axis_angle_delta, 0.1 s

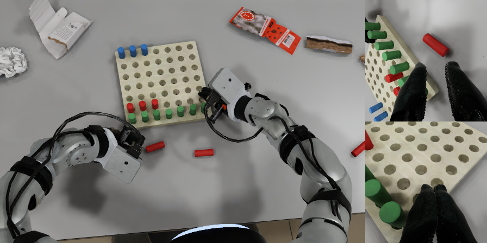R 401 -61 23, 59 64 -50, 74 -67 1, 0. L 295 89 49, 17 -62 -76, -58 56 -59, 18. Camera 7 31 963, 34 -4 -94, -11 -99 0

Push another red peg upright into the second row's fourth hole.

right position: -0.5 0.1 -0.6; rotation: -0.40 0.92 -0.01 1.8
left position: -0.1 0.1 -0.1; rotation: -0.81 0.40 0.42 13.0; gripper: 1.7
